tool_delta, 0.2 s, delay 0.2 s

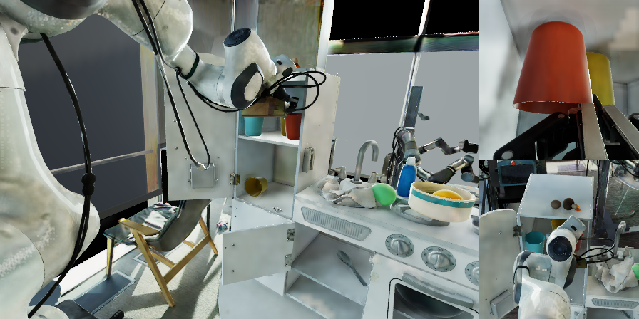R 162 42 820, 51 53 68, -83 8 56, 8. Camera 282, 1 24 97, 100 -4 0

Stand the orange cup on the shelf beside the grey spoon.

R485492491500500501492
